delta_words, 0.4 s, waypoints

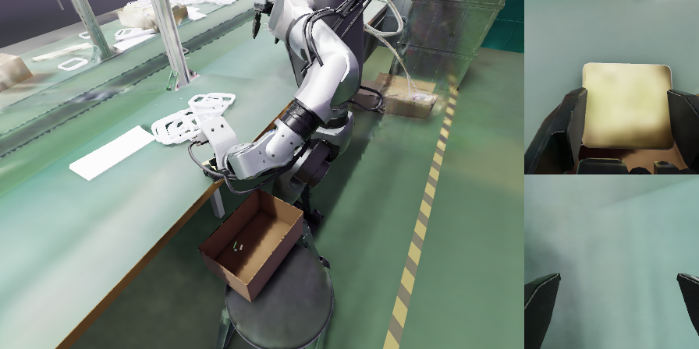R -2 324 915, -32 85 -42, -79 1 61, 81. L -113 411 418, -45 64 63, 81 1 58, 54. Camera 424, -3 73 68, 100 4 0

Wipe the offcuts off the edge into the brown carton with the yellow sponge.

R right 0 open 1 L left 4 up 3 away 1 tipaway 0 close 42
